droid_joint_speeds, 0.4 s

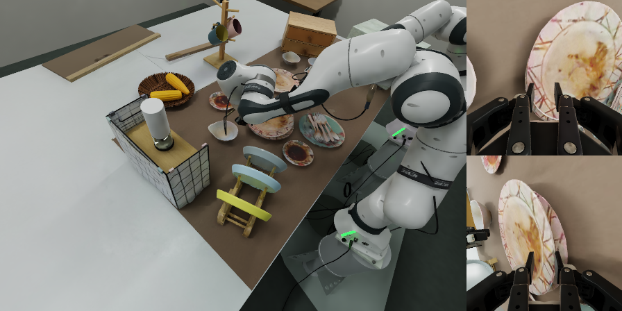R joints 25 31 20 -105 58 165 2, 537 162 64, 19 66 -73, -18 -70 -69, 30. L joints -4 21 12 -105 -33 108 41, 582 376 68, -12 -49 -86, -22 -83 51, 30. Camera 263 988 723, 31 -50 -81, -74 -66 11

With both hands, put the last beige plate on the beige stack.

[-0.45, -0.09, -0.05, -0.04, 0.05, -0.47, -0.46, 0.66, -0.21, 0.16, -0.20, 0.21, -0.11, 0.20, -0.46, 0.66]
